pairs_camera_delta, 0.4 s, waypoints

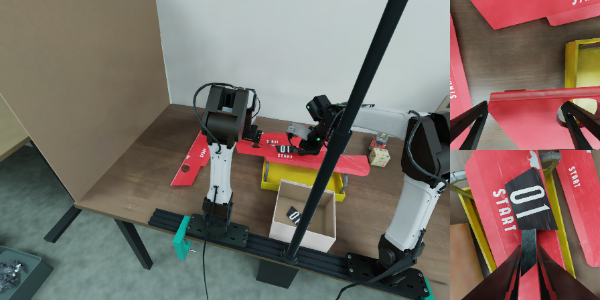R 295 5 864, -21 48 85, 47 -71 52, 16. L 75 -30 948, 4 60 80, 96 21 -20, 93. Camera 725, 0 -74 -67

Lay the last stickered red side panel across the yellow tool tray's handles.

R: position x=+38 y=+15 z=-44 rotation rx=-1.1 ry=-1.2 rz=+0.0 grip=-15 | L: position x=-3 y=-29 z=-29 rotation rx=+5.6 ry=+0.6 rz=-0.5 grip=+1
